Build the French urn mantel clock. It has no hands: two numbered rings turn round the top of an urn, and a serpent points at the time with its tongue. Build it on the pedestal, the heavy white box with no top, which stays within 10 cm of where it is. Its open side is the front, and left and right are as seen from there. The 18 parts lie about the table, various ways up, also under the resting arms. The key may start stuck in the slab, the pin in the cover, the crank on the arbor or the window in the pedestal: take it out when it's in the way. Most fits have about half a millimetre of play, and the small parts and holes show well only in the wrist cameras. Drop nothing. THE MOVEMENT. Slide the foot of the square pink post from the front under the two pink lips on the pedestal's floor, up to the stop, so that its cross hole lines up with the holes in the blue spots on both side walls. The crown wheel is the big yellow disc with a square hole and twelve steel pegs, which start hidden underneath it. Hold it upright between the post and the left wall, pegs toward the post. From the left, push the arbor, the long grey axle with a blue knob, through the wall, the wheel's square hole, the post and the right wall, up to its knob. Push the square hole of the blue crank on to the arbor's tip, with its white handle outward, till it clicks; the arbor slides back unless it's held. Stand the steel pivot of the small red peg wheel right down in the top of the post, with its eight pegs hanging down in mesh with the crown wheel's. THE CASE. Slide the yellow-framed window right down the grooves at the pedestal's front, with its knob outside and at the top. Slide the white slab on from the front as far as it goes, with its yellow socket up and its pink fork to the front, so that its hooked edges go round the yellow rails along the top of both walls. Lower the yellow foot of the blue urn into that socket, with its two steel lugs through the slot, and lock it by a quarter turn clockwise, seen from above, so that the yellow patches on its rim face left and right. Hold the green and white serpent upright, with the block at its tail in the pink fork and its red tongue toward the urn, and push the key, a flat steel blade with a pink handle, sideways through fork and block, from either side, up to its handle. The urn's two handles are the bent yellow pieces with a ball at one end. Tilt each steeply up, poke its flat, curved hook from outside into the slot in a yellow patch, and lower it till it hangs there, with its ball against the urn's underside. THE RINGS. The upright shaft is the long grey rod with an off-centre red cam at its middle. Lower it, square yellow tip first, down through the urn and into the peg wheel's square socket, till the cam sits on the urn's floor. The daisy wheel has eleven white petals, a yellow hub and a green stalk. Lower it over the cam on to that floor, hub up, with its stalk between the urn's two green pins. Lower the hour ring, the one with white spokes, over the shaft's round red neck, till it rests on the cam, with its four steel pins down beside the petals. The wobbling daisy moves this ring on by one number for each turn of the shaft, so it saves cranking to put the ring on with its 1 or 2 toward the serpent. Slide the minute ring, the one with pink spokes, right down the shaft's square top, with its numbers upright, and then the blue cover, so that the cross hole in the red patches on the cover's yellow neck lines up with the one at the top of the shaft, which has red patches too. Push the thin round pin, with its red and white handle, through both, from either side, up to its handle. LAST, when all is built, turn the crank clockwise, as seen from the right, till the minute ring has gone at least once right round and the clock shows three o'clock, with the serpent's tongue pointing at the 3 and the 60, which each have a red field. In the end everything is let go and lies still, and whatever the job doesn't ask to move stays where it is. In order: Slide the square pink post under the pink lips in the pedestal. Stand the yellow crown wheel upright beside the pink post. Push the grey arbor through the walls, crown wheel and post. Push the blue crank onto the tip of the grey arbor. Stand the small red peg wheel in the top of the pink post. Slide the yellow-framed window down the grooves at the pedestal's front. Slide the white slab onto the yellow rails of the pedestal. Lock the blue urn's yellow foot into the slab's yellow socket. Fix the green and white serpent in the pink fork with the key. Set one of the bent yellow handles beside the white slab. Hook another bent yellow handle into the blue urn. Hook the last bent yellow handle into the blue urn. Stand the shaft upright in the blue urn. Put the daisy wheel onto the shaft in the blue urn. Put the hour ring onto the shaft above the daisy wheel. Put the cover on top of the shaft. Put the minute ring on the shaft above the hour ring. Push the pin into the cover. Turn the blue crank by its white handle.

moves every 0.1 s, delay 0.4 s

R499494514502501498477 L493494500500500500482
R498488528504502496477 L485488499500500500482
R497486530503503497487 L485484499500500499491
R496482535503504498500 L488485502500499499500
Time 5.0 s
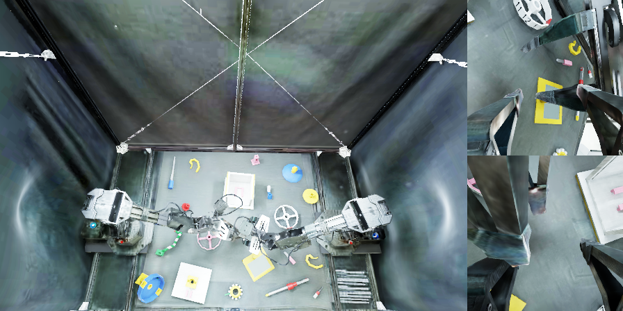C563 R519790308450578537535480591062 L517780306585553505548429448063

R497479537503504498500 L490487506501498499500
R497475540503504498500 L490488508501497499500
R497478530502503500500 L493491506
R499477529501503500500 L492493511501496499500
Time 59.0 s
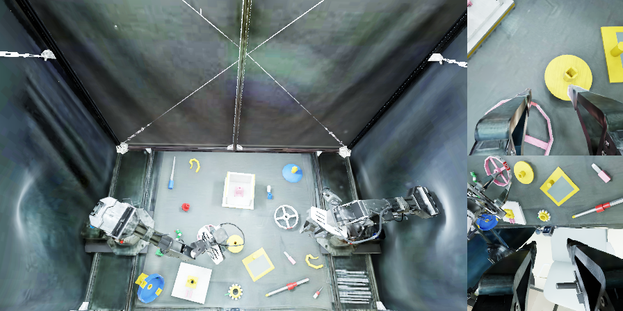C563 R567734294454588488586540470033 L502796300560571538553500415041

R497507500 L506495487500504499500
R498503500 L506495488499504499500
L506495488499503498500
L505495491499502498500
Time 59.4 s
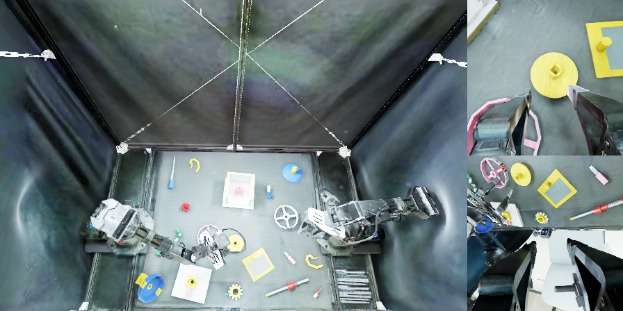C563 R566736294457589488587538470033 L504797296562570535549500413041

L504495493
L504494496
L503494496
L503495497
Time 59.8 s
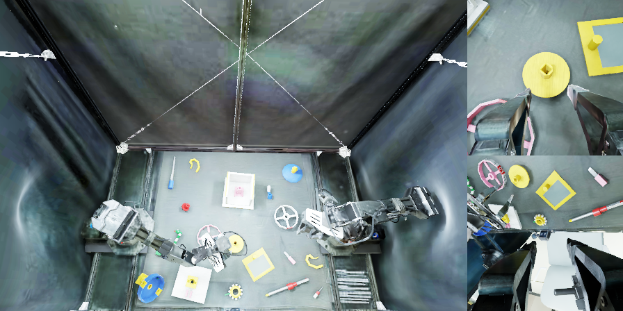C563 R565738294458590489588537470033 L505797293563570533546500411041

L503495497
L503495497
L501496498
L501497498
L501497498
L501497500
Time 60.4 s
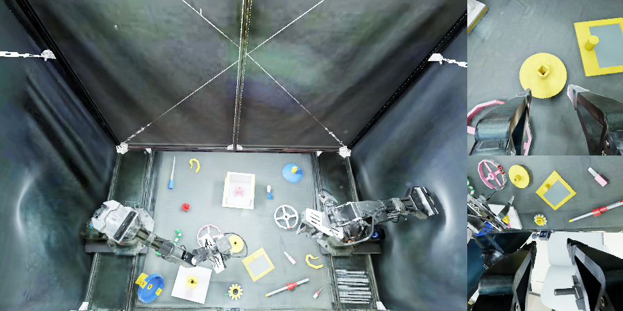C563 R565738294458590489588537470033 L506796292564570532546500411041

L500498500
L500498500
hold
hold
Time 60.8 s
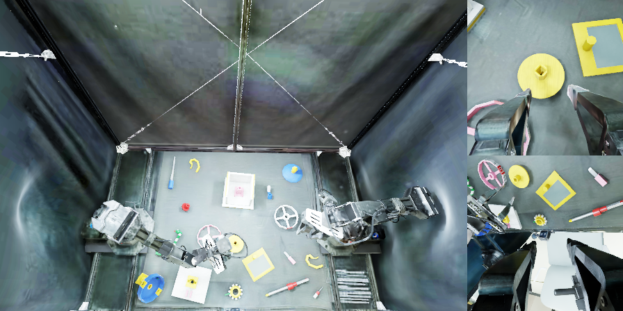C563 R565738294458590489588537470033 L506796292564570532545499411041

hold
hold
L505509506
L511516510501499501500
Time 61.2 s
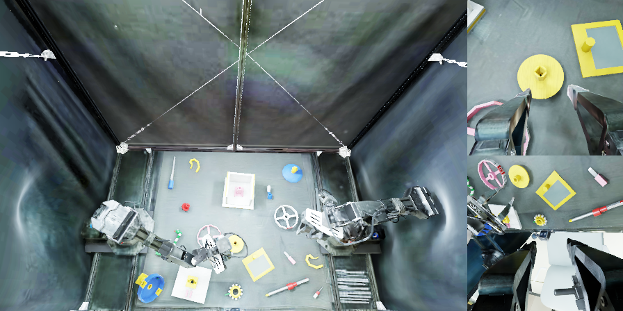C563 R565738294458590489588537470033 L506795291564570532545499411041

L511520513502499502500
L510519515501498502500
L509518513
L508516511
L505512508
L505510507
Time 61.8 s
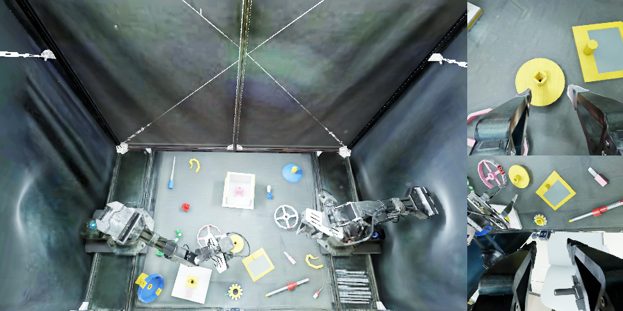C563 R565738294458590489588537470033 L509798292565569532545499411041

L505510508
L505511508
L505511508
L505511508
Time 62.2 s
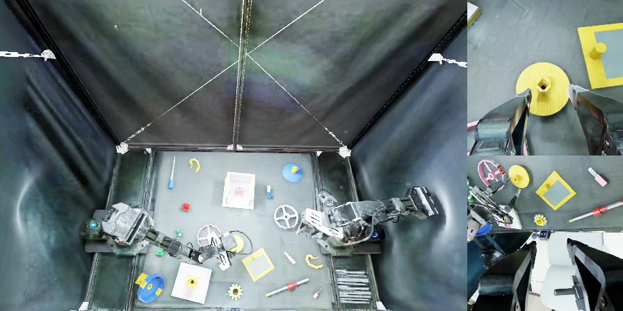C563 R565738294458590489588537470033 L512802295565569532545499411041

L504511507
L502509507
L500507506
L500506506501499502485
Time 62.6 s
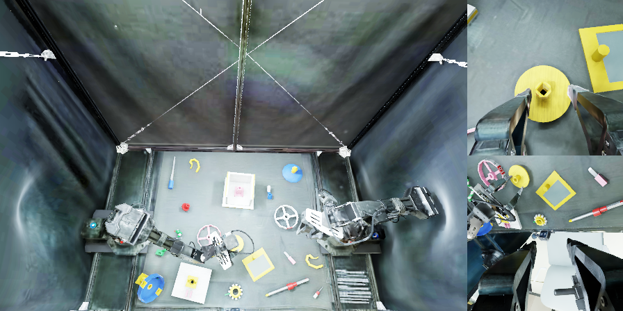C563 R565738294458590489588537470033 L513804296565569532545499411041

L500505505501499502485
L500506506501499502492
L499507506
L499505505
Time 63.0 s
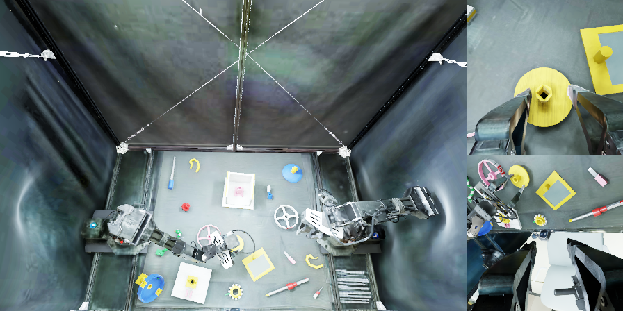C563 R565738294458590489588537470033 L514805296565569532545499411038

L500502502
L500501500500500500481
L501500501500499500481
L500500500500499500490
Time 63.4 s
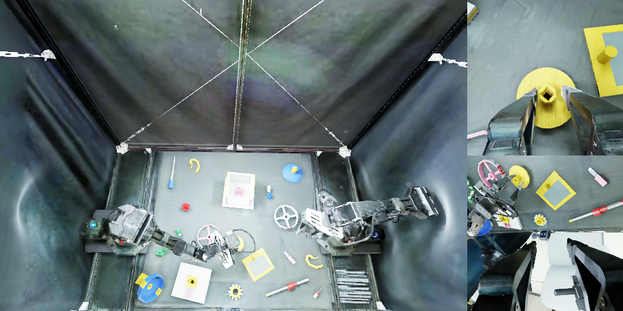C563 R565738294458590489588537470033 L514806297563570533546500411027

L500501500500500500491
L499500500500500500491
hold
hold
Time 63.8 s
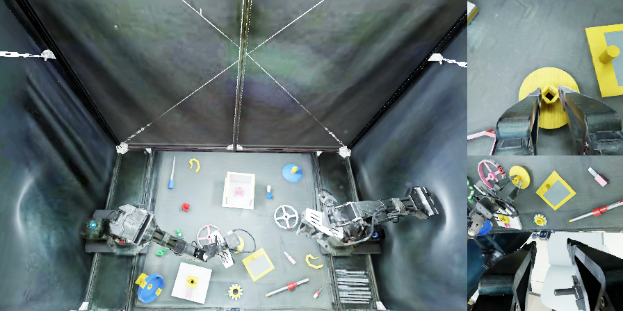C563 R565738294458590489588537470033 L514806298563570533546500411017

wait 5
R487494496502495503492 L501486500501501499490
R473488493504490507492 L501472499502501498490
R477491494504492506495 L502474498
R475490493504492506500 L504469495502501495490
R470487490506489508500 L506463490504503493490
R469486490506489508500 L507461488504504493490
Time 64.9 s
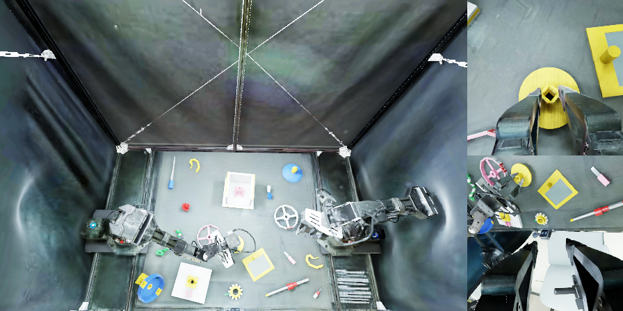C563 R563737294457589489588539474028 L514805298563570534546501411017

R469486488506489509500 L508457486505505491490
R467486488507488510500 L508454486506506489490
R469486488507488509500 L508454486507506489490
R469486487507489509500 L507454485506505488490
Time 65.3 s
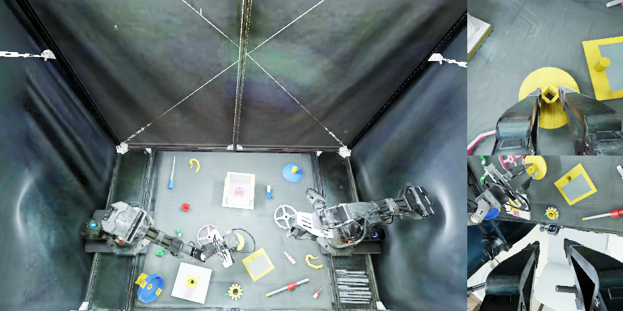C563 R553733291451586488587547485025 L514796298566566536545504411017

R467486487507488510500 L506453483506505487490
R469486486507489510500 L505455484506505487490
R468487486507489510500 L504453482506505486490
R468485484508488510500 L504452483505505486490
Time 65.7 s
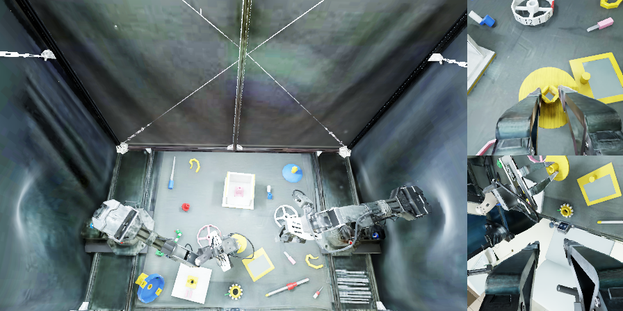C563 R543729288445582488583556499025 L515785295573558537541507409017

R470486485507489510500 L503456483505505487490
R483490490504493507500 L501455483504505486490
R493493494502497504500 L501454482504505485490
R499495498 L500456482503505486490
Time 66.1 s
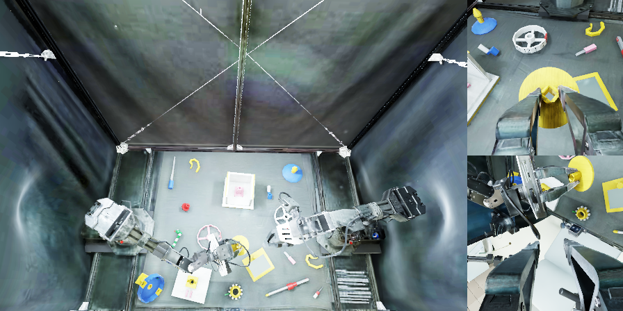C563 R530724283437577486575564516025 L516769290582543538537509408017

R501495497 L497456482503505486490
R501496498 L496455483502505485490
R501495498 L495458483502505486490
R501496498 L496472487502503491490
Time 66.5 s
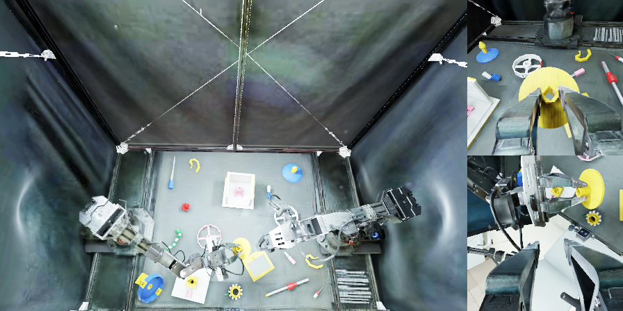C563 R524722280434573486570568524025 L516756285589528535534510406017

R501496498 L496477490502503492490
R501497500 L496478490501503493490
R501497501 L495478491501503493490
L495481491500502494490
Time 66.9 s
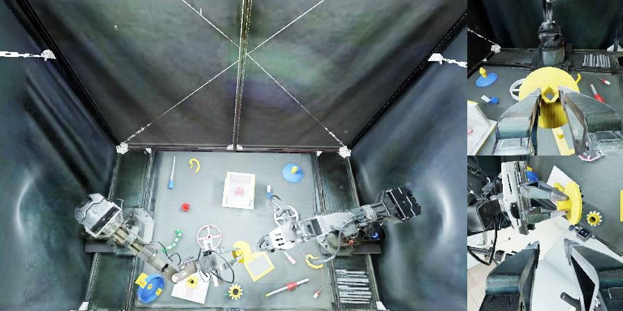C563 R524722279433573486569568525025 L515743280594513532531508405017

L496484492500502495490
L497487493500502496490
L497487493500502496490
L497487494500502496490
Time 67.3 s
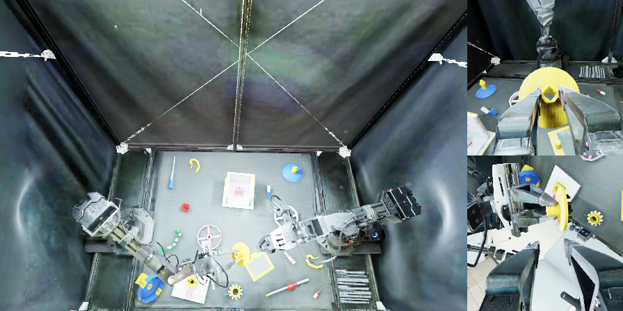C563 R524721279433573485568569525025 L514737278595505530529507405017

L497487493500502496490
L497489494500502496490
L498492494500502497490
L499494497
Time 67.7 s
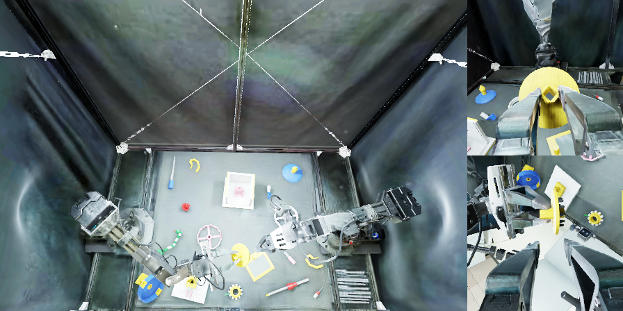C563 R524721279433572485568569525025 L513734277596502529529507405017

L499497498
L499497497
L499498498
L499498498
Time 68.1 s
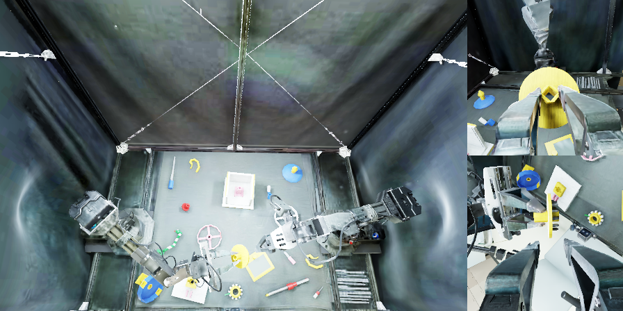C563 R524721279432572485568569525025 L512731276596499528528506404017

hold
hold
hold
R493507497500500499493
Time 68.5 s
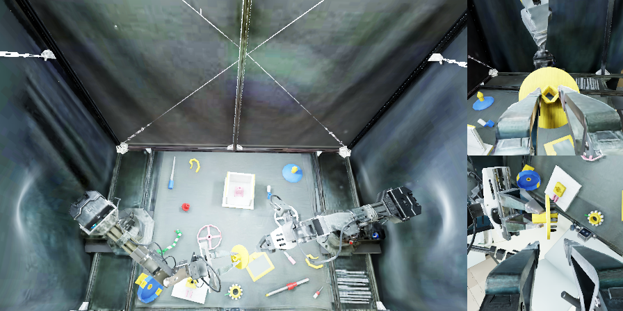C563 R524721279432572485568569525025 L512731275596498527527506404017

R487513496500500499493
R487514494
R487514495
R489515495
R490514496
R492513497
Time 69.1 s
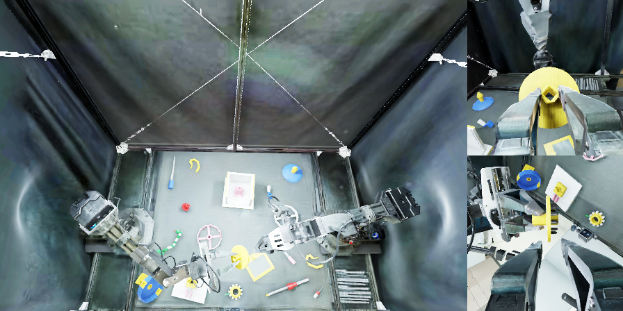C563 R522722278432572485568569525019 L512730275596498527527506404017

R493513497
R494513497
R495512499501501498500
R495511498
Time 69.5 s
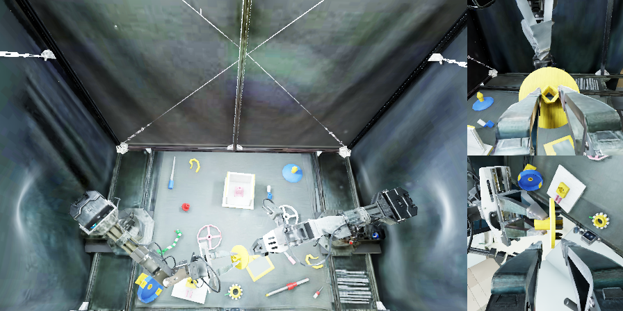C563 R518725277432572485568569525019 L512730275596498527527506404017

R495510498
R496509498
R498505498
R499504499499501499493
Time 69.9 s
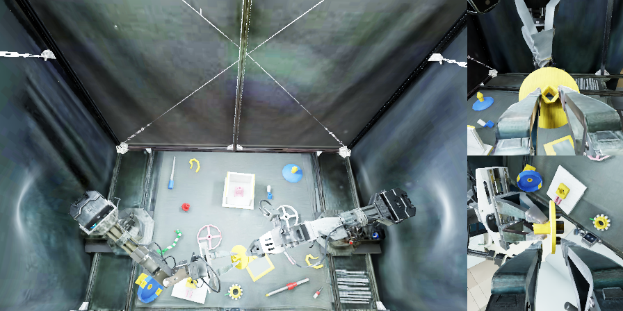C563 R516727277432572485568569525019 L512730275596498527527506404017

R499504498499501499493
R499504499
R500504500
R500503500
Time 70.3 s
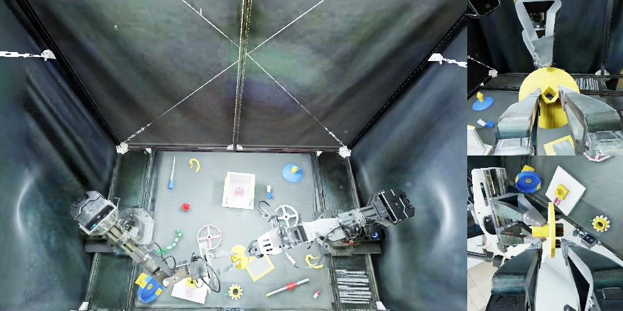C563 R515728277433572486568569525018 L512730275596498527527506404017

R500503499
R500502499500500500487
R500500500500500500487
R500501500500500500495
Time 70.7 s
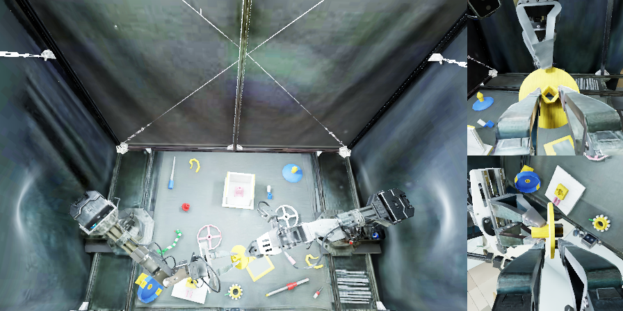C563 R515729276433573486569568524013 L512730275596498527527506404017

R500500500500500500495
R500500500500500500495
hold
hold
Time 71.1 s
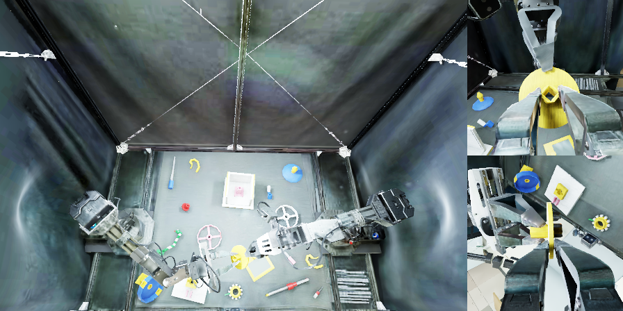C563 R515730276433573486569568524005 L512730275596498527527506404017

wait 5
L500500500500500500514
L500501501500499500513
L500501500500500500510
hold
hold
hold
L490501497
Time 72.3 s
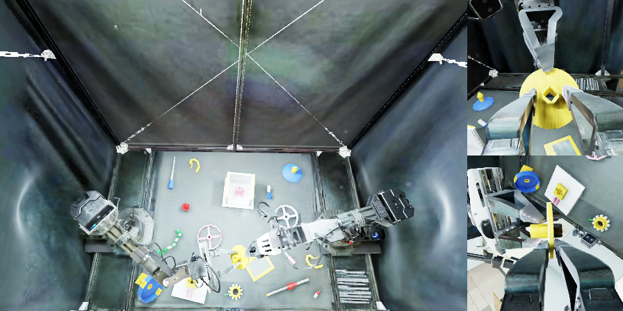C563 R515730276433573486569568524005 L512730275596498527527506404029

L483501495
L479501494
L486502496
L488502498
L489503499
L488503498
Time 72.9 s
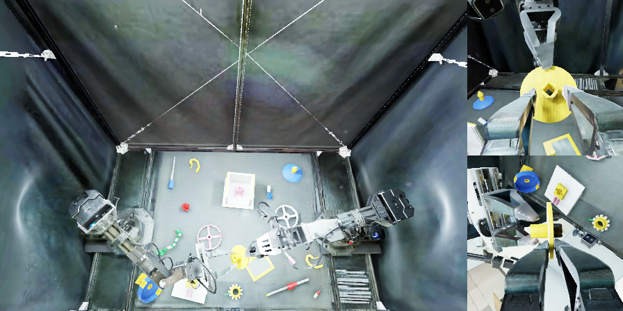C563 R515730276433573486569568524005 L509730274596497527527505404030

L489502499
L491502499
L491503498
L491502498
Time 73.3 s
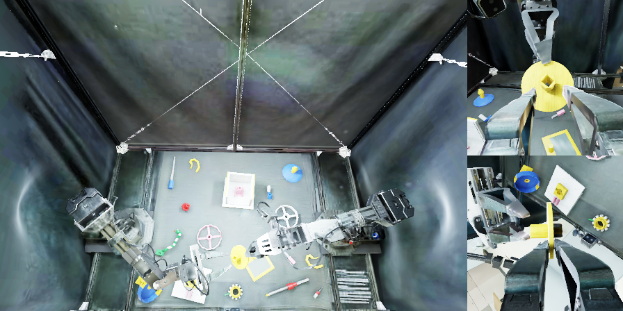C563 R515730276433573486569568524005 L504730273596497527527504404030

L493503499
L496503500
L498503501
L499503500
